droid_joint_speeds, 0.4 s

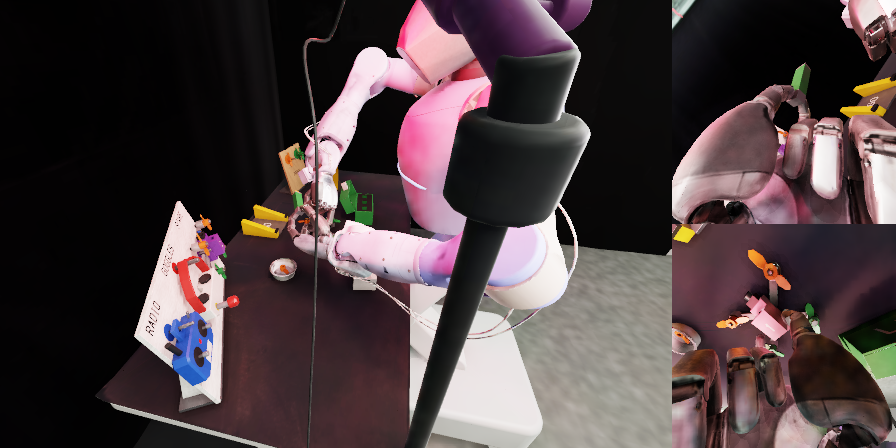R joints 111 -11 -53 83 -131 -29 17, 413 7 54, 34 7 -94, 20 -98 0, 46, tips -56 -61 201, -52 -117 202, -28 -75 101, -8 -76 93, 11 -84 84. L joints 22 -64 37 108 4 -6 18, 431 167 194, 45 -79 41, 59 -8 -80, 15, tips -44 84 192, -44 106 191, -28 79 96, -7 80 91, 13 87 82. Camera 236 816 597, 12 -82 -55, -99 -15 0

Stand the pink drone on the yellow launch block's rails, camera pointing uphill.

[-0.07, 0.03, -0.02, -0.08, -0.01, -0.03, -0.02, 0.50, 0.000, 0.000, 0.000, 0.000, 0.000, 0.000, 0.000, 0.000, 0.000, 0.000, 0.000, 0.000, 0.000, 0.000, 0.000, 0.00, 0.00, 0.00, 0.00, 0.00, 0.00, 0.00, 0.94, 0.000, 0.000, 0.000, 0.000, 0.000, 0.000, 0.000, 0.000, 0.000, 0.000, 0.000, 0.000, 0.000, 0.000, 0.000]
